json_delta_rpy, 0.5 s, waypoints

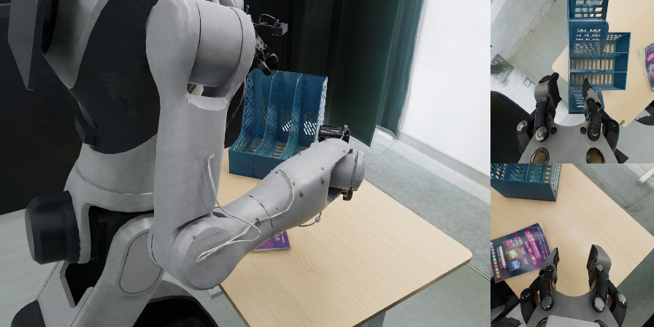R 366 -158 180, 53 52 -67, 70 -71 0, 56. L 536 379 278, 38 -46 -80, -76 -65 1, 41. Camera -245 -775 762, 43 73 -52, 86 -51 0

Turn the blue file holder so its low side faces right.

{"right": {"position": {"x": 0.0, "y": -0.2, "z": 0.1}, "rotation": {"roll": 0.1, "pitch": 0.0, "yaw": 0.0}}, "left": {"position": {"x": -2.4, "y": 5.5, "z": -22.1}, "rotation": {"roll": 0.6, "pitch": 0.6, "yaw": -0.1}, "grip": 0.00}}
